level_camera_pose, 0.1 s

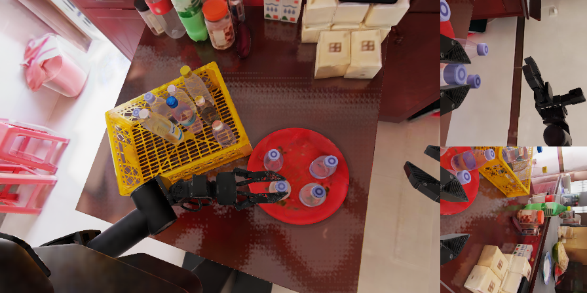R 292 487 81, -53 39 75, 82 0 58, 46. L 29 554 38, 99 11 4, 4 -1 -100, 28. Camera 731, -22 94 26, 97 22 0
R573622270447539575582500558046 L507638260599511504504499400028

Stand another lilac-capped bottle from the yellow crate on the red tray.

L508639259599512503503500400000
